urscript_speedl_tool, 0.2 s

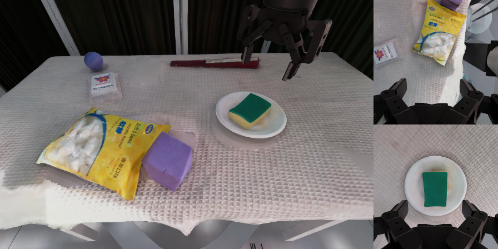R 158 181 321, 0 100 0, 67 0 -74, 85. L -278 18 234, 2 100 -2, 2 -2 -100, 85. Camera 319, -1 74 68, 100 2 0

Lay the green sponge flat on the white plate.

halt
